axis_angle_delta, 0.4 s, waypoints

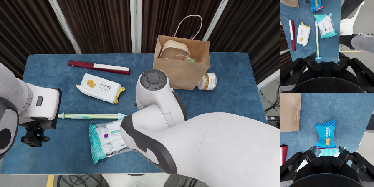R 409 -48 113, 0 0 -100, -98 -19 0, 85. L 328 252 316, 0 2 -100, -100 1 0, 85. Camera 190 -12 869, 39 -1 -92, 0 -100 1

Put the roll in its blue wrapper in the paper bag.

right position: 0.5 -0.4 -9.3; rotation: -0.14 0.12 -0.98 2.0; gripper: 8.5
